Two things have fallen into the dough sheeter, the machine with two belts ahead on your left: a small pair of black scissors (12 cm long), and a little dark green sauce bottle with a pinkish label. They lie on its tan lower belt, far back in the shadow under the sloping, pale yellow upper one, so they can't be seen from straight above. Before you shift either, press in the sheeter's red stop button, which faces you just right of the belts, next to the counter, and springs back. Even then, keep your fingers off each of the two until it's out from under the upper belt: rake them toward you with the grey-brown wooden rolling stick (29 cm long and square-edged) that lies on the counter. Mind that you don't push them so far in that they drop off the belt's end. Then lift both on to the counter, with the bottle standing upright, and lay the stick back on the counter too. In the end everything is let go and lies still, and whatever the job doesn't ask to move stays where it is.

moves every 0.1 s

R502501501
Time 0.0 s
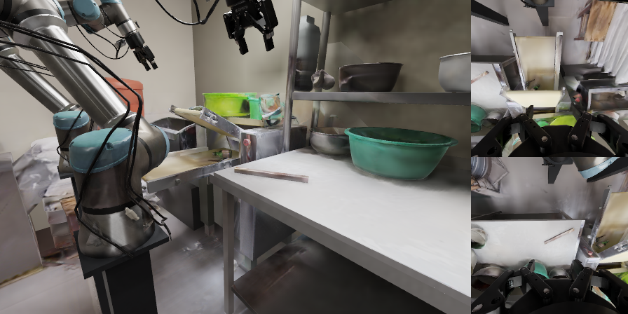C516 R514477405535588532436497577088 L396475543538587532434501575088

R508502504
R517505508500498499500
R529510515
R540515523499496498500
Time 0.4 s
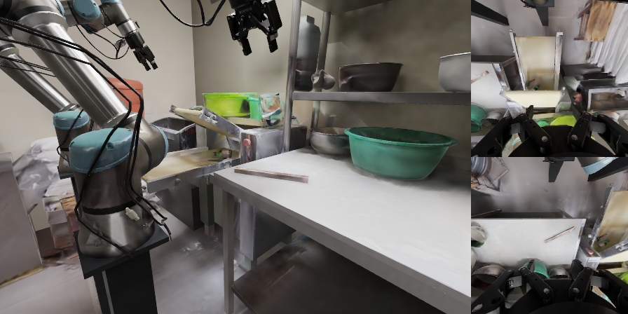C516 R516478406535588533436497577088 L396475543538587532434501575088

R550521533499495498500
R558529545499494497500
R563537558500494497500
R564546572500493496500
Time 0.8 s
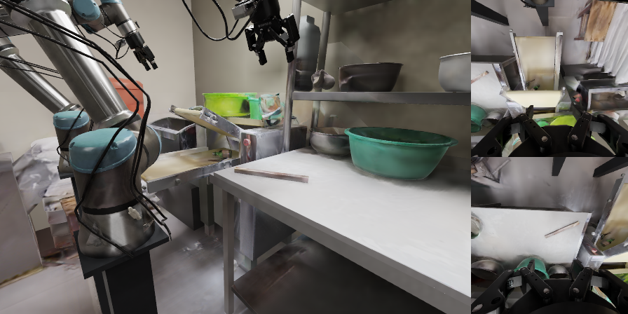C516 R529483414536587533433499574088 L396475543538587532434501575088

R562556586501492496500
R556566600501492495500
R539554581501494496500
R531561590502494496500
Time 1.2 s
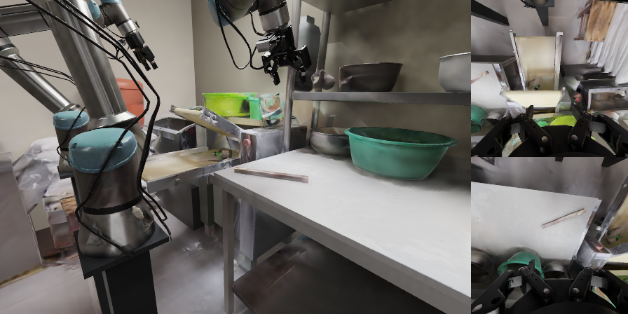C516 R545497437537585537428502569088 L396475543538587532434501575088

R520568599503493496500
R511580613504492495500
R505566592503494496500
R494573598504493496500
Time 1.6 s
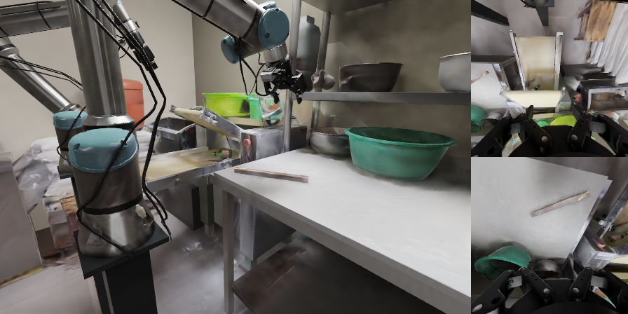C516 R549513461538583541424503565088 L395475543538587532434501575088

R482579601504493497500
R482563580504495497500
R471571585504494497500
R460576587505494497500
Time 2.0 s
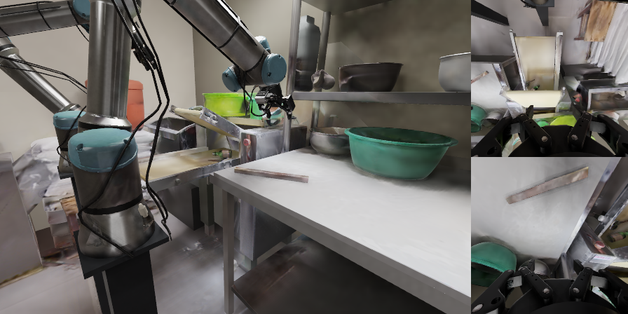C516 R546528480538581545421503561088 L395475543538587532434501575088

R449583590506494497500
R457567570504495498500
R451567566505495499500
R448564559505495499500
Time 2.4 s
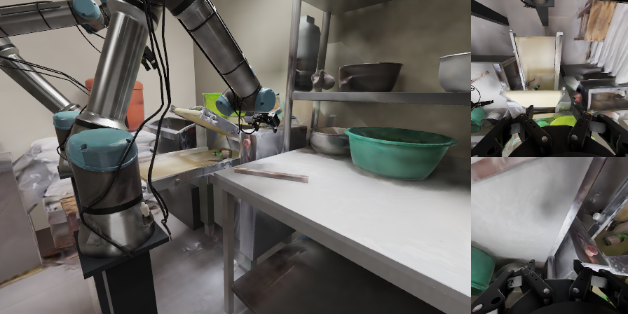C516 R534547501538577551418502557088 L395475543538587532434501575088

R444564556505495499500
R445560549505495499500
R451551540504496499500
R462538528503497500500
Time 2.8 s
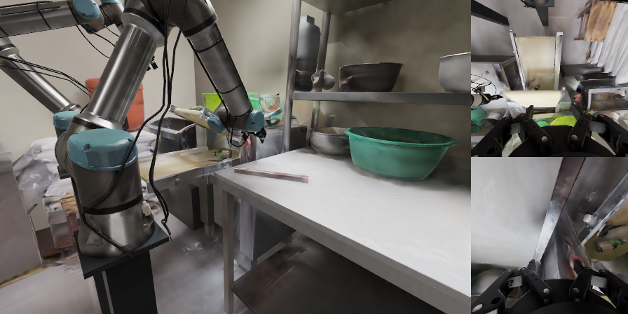C516 R523559512536575555416501554088 L395475543538587532434501575088

R474525518
R485515510
R492509505
R496505502
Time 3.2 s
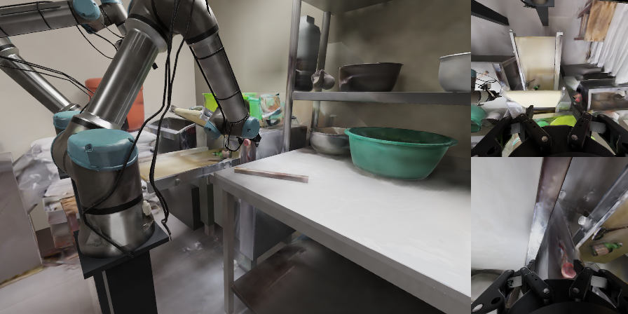C516 R517565517535574557415500553088 L395475543538587532434501575088

R498503501
R499502500
hold
hold
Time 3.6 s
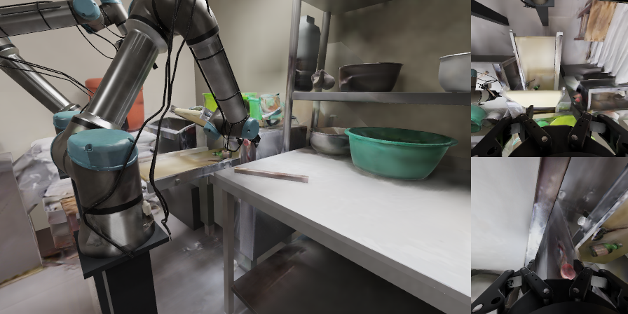C516 R517566517535574557415500553088 L396475543538587532434501575088

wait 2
R503500502
R505501505
R507502507
R508502509
R508502509
R508502508
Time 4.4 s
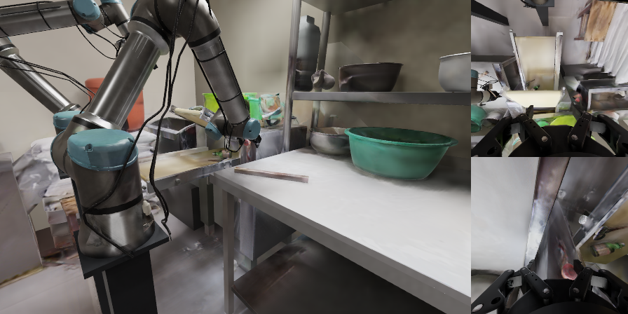C516 R518567519535574557415500553088 L396475543538587532434501575088

R507501508
R506501507
R506501507
R506501506
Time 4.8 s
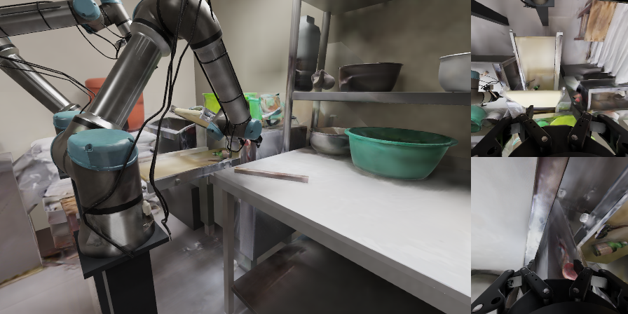C516 R520567520535574557415500553088 L396475543538587532434501575088

R505501506
R504501504
R504500504
R504500504
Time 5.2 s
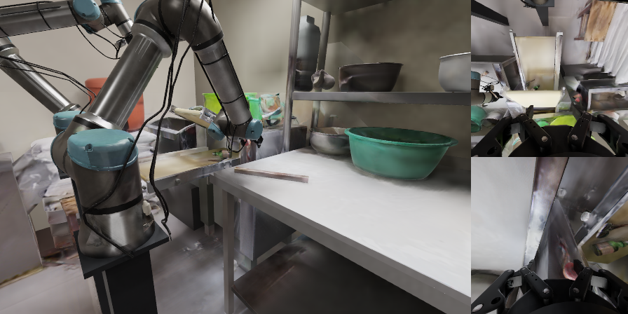C516 R520567521535574557415500553088 L396475543538587532434501575088

R504500504
R504500504
R504500504
R503500504
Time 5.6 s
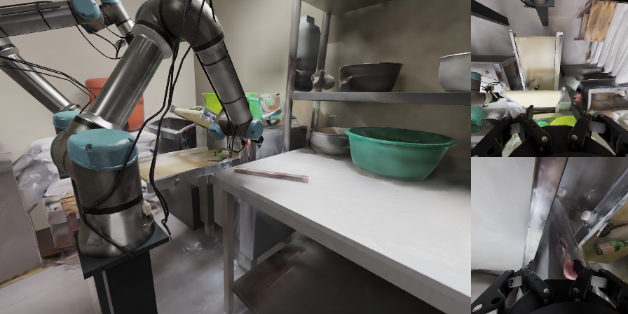C516 R521568522535574557415500553088 L396475543538587532434501575088

R503501504
R503501504
R503501504
R503500504
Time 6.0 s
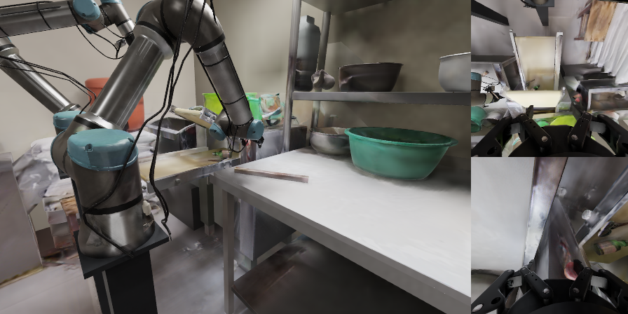C516 R522568523535574557415500553088 L396475543538587532434501575088

R504500504
R503500503
R502500502
R502499502
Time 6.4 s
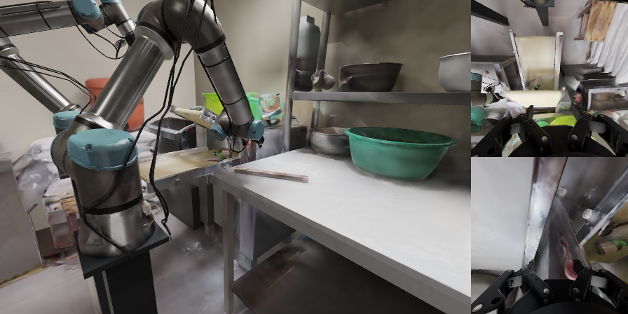C516 R522568524535574557415500553088 L396475543538587532434501575088

R501499501
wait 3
R499499498499502501500
R495497490498508503500
R489494477496516506500
R481489463494524509500
R474486448492532511500
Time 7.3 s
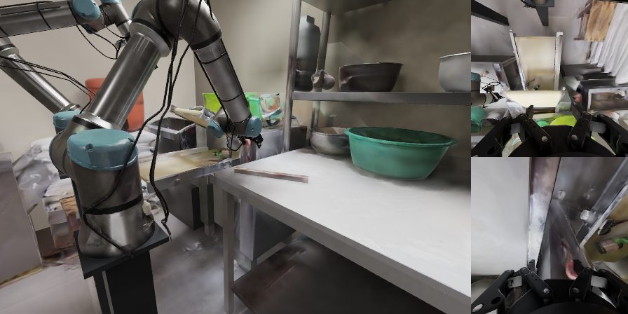C516 R521567521537577552420498560088 L396475543538587532434501575088

R469482436491538512500
R466480429491540510500
R467479427492540507500
R470480433493535504500
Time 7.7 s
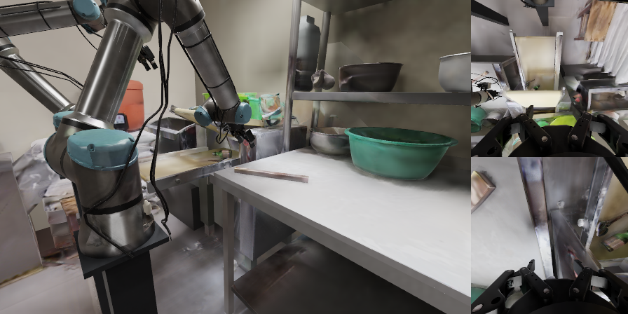C516 R513563504543584531446497584088 L396475543538587532434501575088

R476484446495527502500
R484488463497518501500
R490493477498510500500
R494496488499505500500
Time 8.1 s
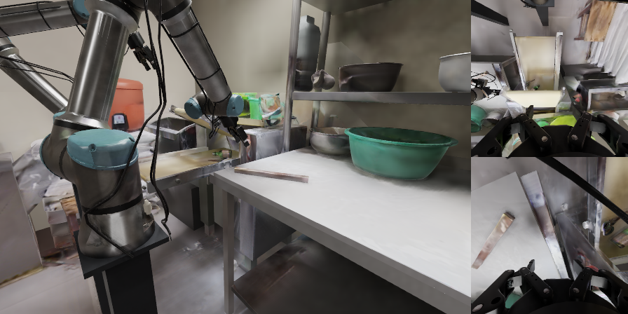C516 R509560494547586520461499592088 L396475543538587532434501575088

R497498494
R498499497
R498499498
R499499499
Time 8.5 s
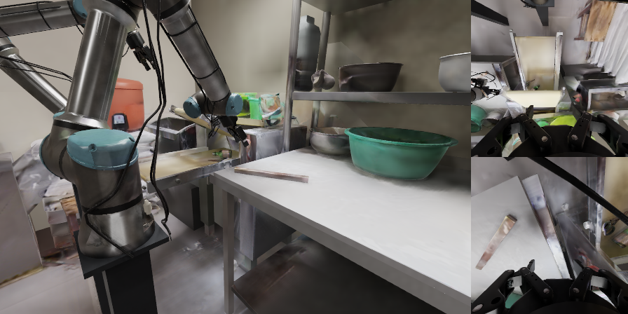C516 R508559493547586519463500593088 L396475543538587532434501575088

R498501497500502500500
R498504492499505500500
R496508485498511499500
R494512475497517498500
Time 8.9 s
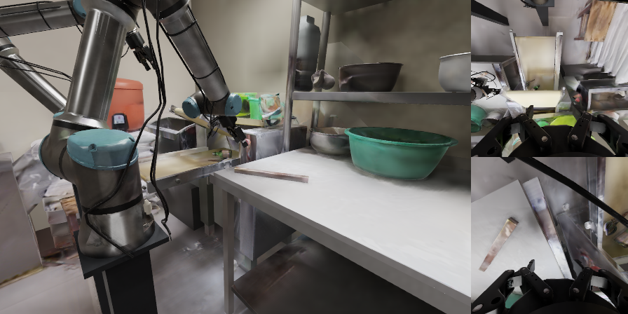C516 R508560491548586517467500594088 L396475543538587532434501575088

R492516465497523496500
R491517457496529494500
R490517450496532491500
R489515446496534488500
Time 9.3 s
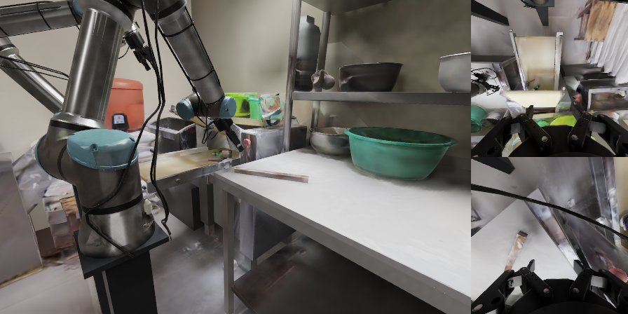C516 R506563481554584503489504599088 L396475543538587532434501575088

R489512444497534485500
R490507445498533483500
R491503448499531481500
R492499453500527480500
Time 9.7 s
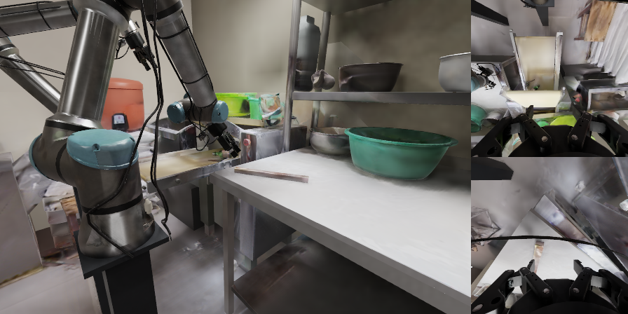C516 R503565468563576484517506598088 L396475543538587532434501575088

R493496460501523481500
R494495468501518483500
R496496477501512487500
R497498486501507491500
